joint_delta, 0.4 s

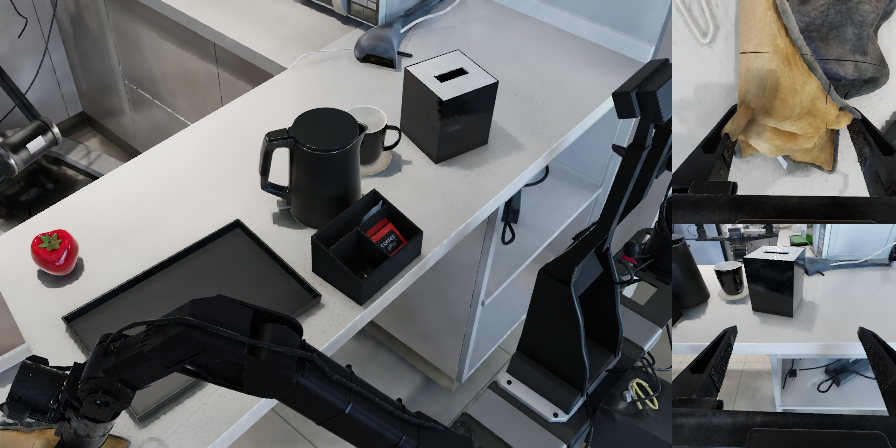R joints 0 4 -3 -2 0 2, 127 -327 176, 100 2 -5, 1 -100 -5, 101. L joints 39 134 -95 24 -8 12, 397 634 30, 40 18 -90, 43 -90 1, 82. Camera -207 745 972, 49 -51 -71, -72 -70 0

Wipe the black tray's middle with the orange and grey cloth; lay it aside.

L500505501494510499435
